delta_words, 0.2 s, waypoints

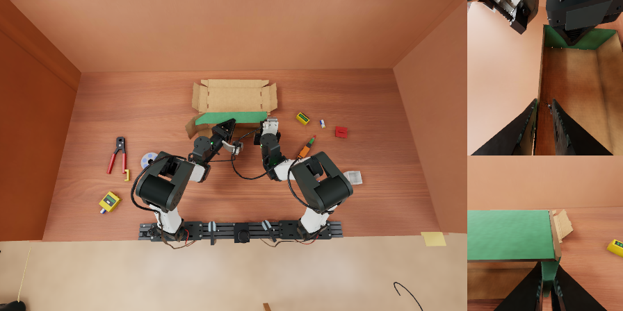R 128 803 390, -3 33 94, 100 5 2, 8. L -6 745 370, 61 6 79, -1 100 -8, 22. Camera 878, 0 95 30, 100 0 0

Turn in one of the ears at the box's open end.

R up 1 away 1 tipright 1 close 8 L left 13 up 12 near 2 tipaway 3 ccw 2 tipleft 1 open 1
